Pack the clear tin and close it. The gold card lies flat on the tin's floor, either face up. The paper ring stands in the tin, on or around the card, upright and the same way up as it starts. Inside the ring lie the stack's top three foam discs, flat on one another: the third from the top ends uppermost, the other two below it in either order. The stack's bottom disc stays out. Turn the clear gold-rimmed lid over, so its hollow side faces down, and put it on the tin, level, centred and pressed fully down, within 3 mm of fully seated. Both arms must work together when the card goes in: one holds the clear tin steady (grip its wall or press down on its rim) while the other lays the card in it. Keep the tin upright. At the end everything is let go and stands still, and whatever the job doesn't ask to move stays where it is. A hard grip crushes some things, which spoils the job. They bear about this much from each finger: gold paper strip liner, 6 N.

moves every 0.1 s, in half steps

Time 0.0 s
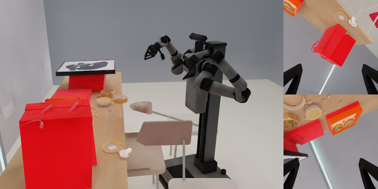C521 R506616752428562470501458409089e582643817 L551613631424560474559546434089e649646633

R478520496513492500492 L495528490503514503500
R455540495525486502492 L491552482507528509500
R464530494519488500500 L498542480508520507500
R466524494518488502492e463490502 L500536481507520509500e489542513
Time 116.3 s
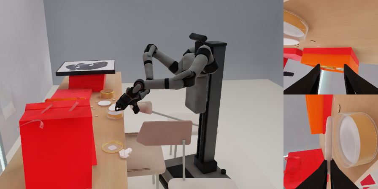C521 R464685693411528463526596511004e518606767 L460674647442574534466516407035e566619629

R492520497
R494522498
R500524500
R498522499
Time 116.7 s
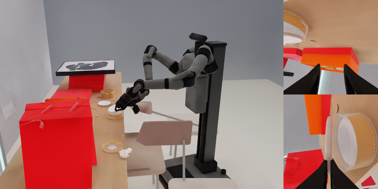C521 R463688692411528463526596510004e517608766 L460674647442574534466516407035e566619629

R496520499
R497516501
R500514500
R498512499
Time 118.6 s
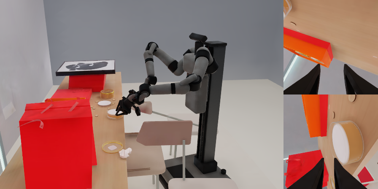C521 R468684702413533463532594509018e521602777 L460676634431568526502538408035e574624624

R492484559496500488516 L497502471515474501500e519524490
R490484560498504489508 L499502472513478500500e516524491
R487478550494502492516 L504510472513478498500
R486484559495500490516 L502508471515476499500
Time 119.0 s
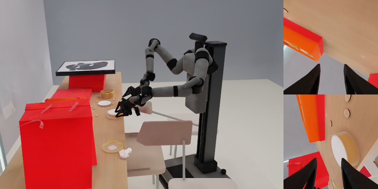C521 R466683714416540463540591507040e526598787 L459676629427565522517547413035e577627622

R484490562496502488509 L500504470513478500500
R486482552493500489516 L501504466513476500500
R485482560495500490515 L501504468515474501500
R487488561493504489508e542512561 L502504471513478500500
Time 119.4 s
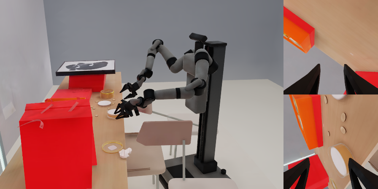C521 R463682727420547461549587505058e534601801 L459676624424563515530555422035e580629621

R494494536494506494500 L502506465515474499500
R493478502 L499506460519468500500
R495478490498498506500 L501512456520464498495
R503496497e480424436 L503516456520464498495
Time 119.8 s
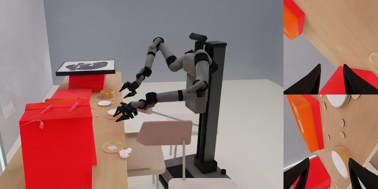C521 R463681729421547461550587502058e535597801 L459678616422562506546564439032e582632620

Re478416424 L502516458522466499495e515534499
R497492501507498505500 L503518456522466499500e512536502
R497496503 L504524459522466499500
R498500506 L506526466522468497500
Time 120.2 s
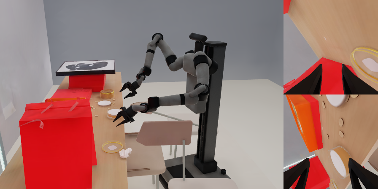C521 R463681729421547461549587505058e533588793 L460681606422562495559571462029e585637620

R498500506e491456448 L501518462522466499495
R499500504e490454444 L498512463521466501495
R496496505 L499518468522466499495
R497496503 L501522466522466499495
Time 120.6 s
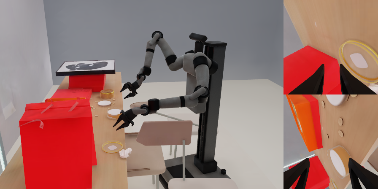C521 R463681729421547461549587505058e531584787 L460683598424563485565575487022e584640621

L500512483515480501495
Re497480473 L500512481513482498500
Re497480473 L500514475515478499500
L500512475515478501500e492524512
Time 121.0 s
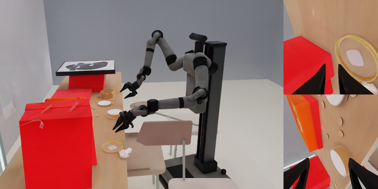C521 R463681729421547461549587504058e531582785 L460685593426564480565576504018e583643622

L501512490509488499500e497520509
L502514494507490498500
L501512490507490498500
L501508485509488499500
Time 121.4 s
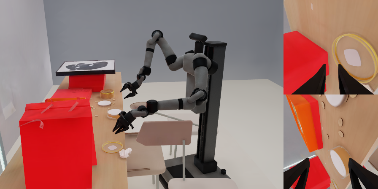C521 R463681729421547461549587504058e531581785 L460686591428565477565575512018e582645624

L502508482509486499500
L500508487511486500500
L499506491509490499500
L499504496504494499500
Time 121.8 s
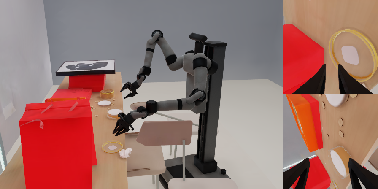C521 R463681729421547461549587504058e531581784 L460688588430567475564574520018e581646625

hold
hold
hold
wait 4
L485526495506498489500
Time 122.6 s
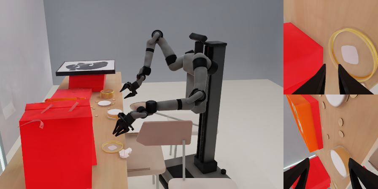C521 R463681729421547461549587504058e531581784 L460689587432569475565573523018e578645626

L469552491509498480500
L458552498508500477500
L462526516503502491500
L472510531
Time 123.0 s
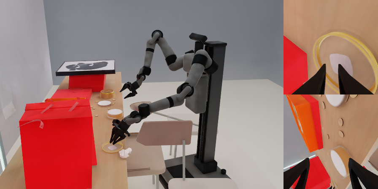C521 R463681729421547461549587504058e531581784 L456699586441578477572563529018e564640634

L487512525497506503500
L502518518
L506514532
L506508544
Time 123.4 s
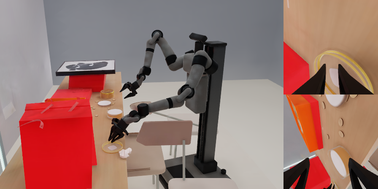C521 R463681729421547461549587504058e531581784 L454700593439576478571565527018e566643634

L509508554499504497500
L512512557499508497500
L512514562499510497500e531534496
L512514562499510496500e526532499
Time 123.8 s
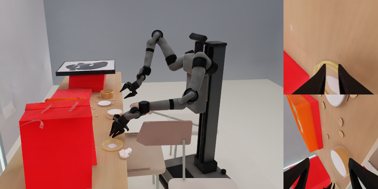C521 R463681729421547461549587504058e531581784 L454700606438576482573565524018e572648632

L510514563499510497500
L509508558496508499500
L508508562496510499500
L507508564497510497500
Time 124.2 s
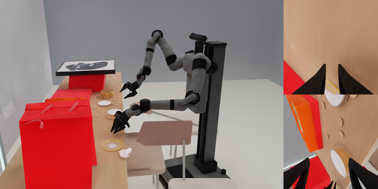C521 R463681729421547461549587504058e531581784 L455700620437576486574565519018e575652633

L509508560497510497500
L506506561498510499500
L508508562498510499500
L508510562496510499500
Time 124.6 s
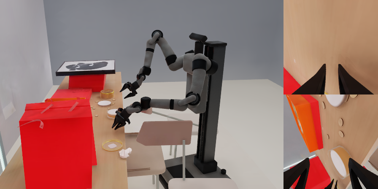C521 R463681729421547461549587504058e531581784 L455700633436576490575564514018e576654634

L507508564496510499500e506520513
L505506565498510499500e503522516
L505506572500510500500
L504504573498512499500
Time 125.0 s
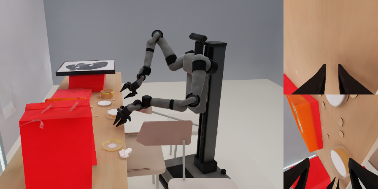C521 R463681729421547461549587504058e531581784 L456701645436577493576564509018e576657636

L503504571498512499500
L503502569498510499500
L503502571498510499500
L502502573498510499500
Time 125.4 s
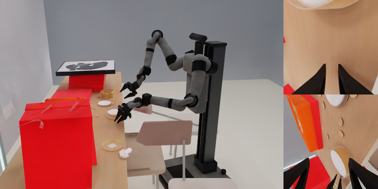C521 R463681729421547461549587504058e531581784 L457702658437577497577563504018e575658638

L502500554497506501500
L503498539e498514516
L503490516e502510507
L503484503
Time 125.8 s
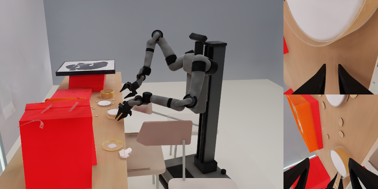C521 R463681729421547461549587504058e531581784 L457700666436577499577564502018e575660640

L500466489500502513500
L499454485498500525500
L524474479496498535509
L550502479496496537509
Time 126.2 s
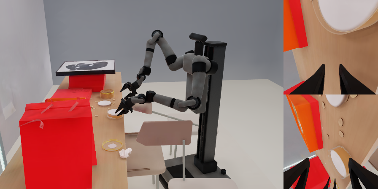C521 R463681729421547461549587504058e531581784 L458691664422563499563578503023e581662638

L564518474496496535505
L564516476496496535500
L558508480494496534512
L547504481496496528512
